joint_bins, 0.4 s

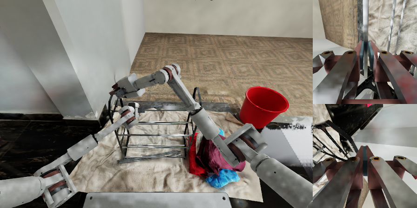R joints 153 -104 -124 -67 40 70 -101, 642 209 596, 43 70 -57, 30 49 82, 0. L joints -115 -92 141 -79 12 65 37, 765 113 336, 67 -11 -74, -74 0 -67, 8. Torso joints 106. Base. Camera 113 1 1051, 71 0 -71, 0 -100 0

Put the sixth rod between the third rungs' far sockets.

128 128 128 128 128 128 128 0 128 130 127 131 126 122 128 0 128 128 128 128
